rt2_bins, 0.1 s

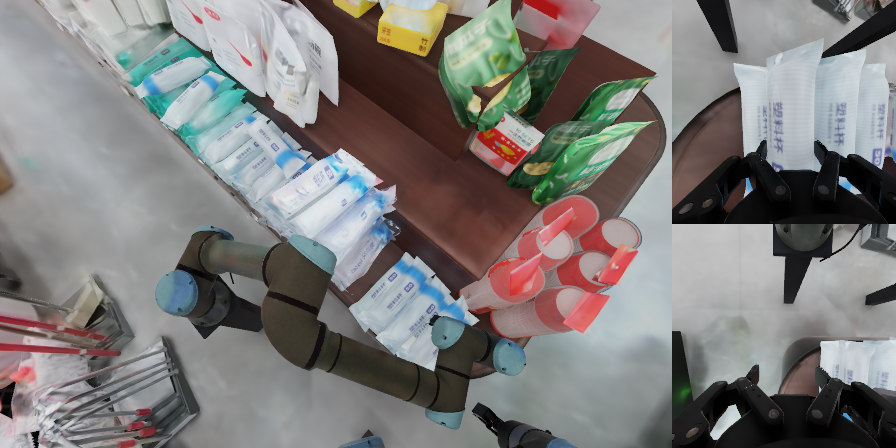R 352 -428 240, 0 0 -100, 0 100 0, 88. L 470 -215 101, 0 32 -95, 0 95 32, 76. Camera 236 -54 1188, 22 29 -93, 71 -71 -5

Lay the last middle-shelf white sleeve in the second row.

0 128 128 128 128 128 128 0 128 128 129 128 128 128 9
